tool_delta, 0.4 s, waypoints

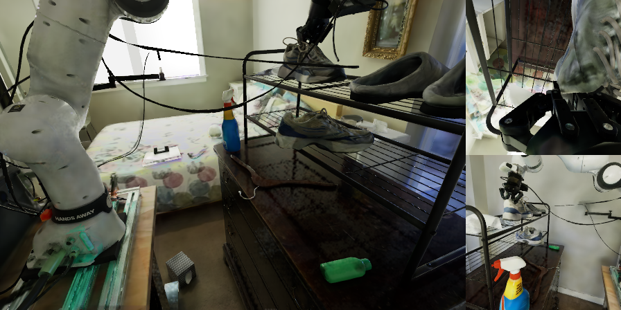R 238 35 803, -12 89 43, -85 13 -50, 19. Camera 440, -3 43 90, 100 6 0

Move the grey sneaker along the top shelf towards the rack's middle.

R488508508498494492485
